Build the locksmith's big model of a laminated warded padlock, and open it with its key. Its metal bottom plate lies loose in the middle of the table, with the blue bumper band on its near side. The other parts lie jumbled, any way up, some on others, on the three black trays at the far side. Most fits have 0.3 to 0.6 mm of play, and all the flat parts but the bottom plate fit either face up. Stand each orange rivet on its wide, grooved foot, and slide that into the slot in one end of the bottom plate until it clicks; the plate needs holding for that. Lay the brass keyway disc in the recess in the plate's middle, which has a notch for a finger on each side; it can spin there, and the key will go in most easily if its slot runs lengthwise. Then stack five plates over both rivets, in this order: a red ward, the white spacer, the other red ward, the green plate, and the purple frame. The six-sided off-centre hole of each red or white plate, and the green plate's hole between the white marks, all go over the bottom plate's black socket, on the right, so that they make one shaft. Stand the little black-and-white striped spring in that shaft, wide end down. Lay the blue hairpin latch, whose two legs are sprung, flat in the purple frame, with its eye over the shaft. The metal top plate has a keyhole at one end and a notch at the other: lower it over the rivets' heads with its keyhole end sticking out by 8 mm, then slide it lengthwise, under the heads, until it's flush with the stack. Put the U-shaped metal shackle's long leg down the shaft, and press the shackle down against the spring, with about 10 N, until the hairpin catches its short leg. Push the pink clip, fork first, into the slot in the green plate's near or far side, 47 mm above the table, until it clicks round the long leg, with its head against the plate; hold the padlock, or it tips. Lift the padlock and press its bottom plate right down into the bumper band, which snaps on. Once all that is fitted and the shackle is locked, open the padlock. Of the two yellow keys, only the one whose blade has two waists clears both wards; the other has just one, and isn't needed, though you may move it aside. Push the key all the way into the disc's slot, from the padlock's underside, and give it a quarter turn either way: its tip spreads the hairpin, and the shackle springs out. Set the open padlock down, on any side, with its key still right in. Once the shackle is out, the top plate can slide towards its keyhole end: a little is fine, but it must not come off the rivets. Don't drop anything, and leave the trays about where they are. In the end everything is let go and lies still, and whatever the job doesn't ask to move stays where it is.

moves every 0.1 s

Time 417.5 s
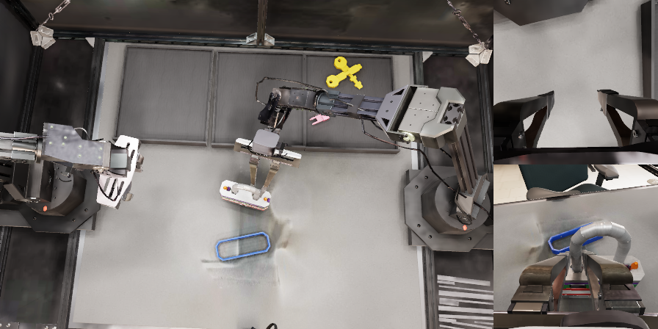C577 R504747288475540412596499473012 L435747294500600499474498403049

R499519500
R500517500
R501513500
R501512500
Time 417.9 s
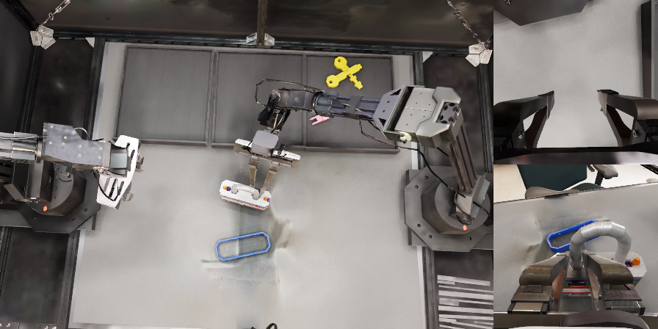C577 R504749288475540412596499472012 L435747294500600499474498403049

R501512500
R501504501
R501497501
R501495500
R501492500
R500492500
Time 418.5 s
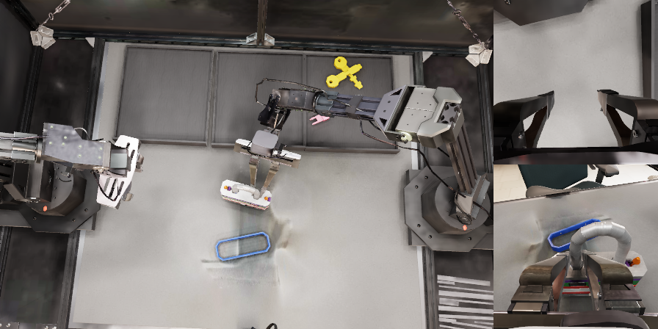C577 R504749288476541412596498472012 L435747294500600499474498403049

R499493500
R498493500
R498493500
R499493500
R498493500
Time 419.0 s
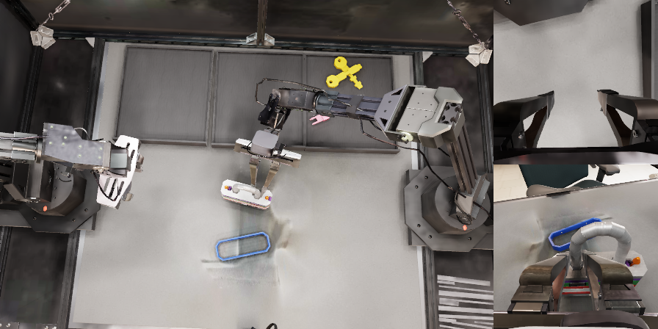C577 R505749288476542412596497473012 L435747294500600499474498403049

R498494499
R498495499
R498496499
R498497499
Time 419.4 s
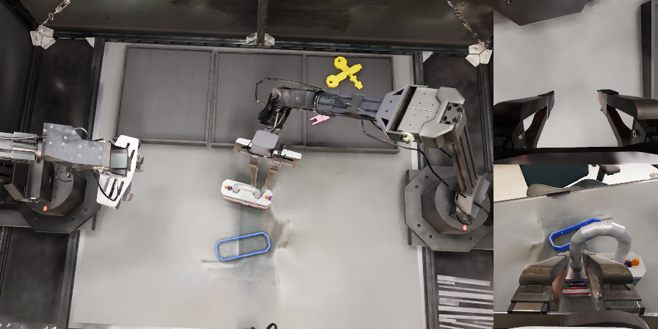C577 R505748289476542413596498473012 L435747294500600499474498403049

R498497500
R498497500
R498497499
R498497499
R499497499
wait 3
R500500500500500500517
